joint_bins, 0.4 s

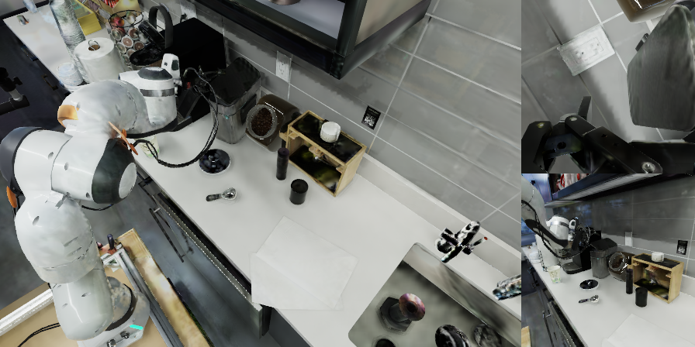R joints -8 14 49 -110 -104 132 49, 665 356 289, 94 -9 -33, -25 47 -85, 88. Camera 201 -421 956, 37 45 -81, 77 -64 0

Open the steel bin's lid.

116 113 121 129 165 152 150 255
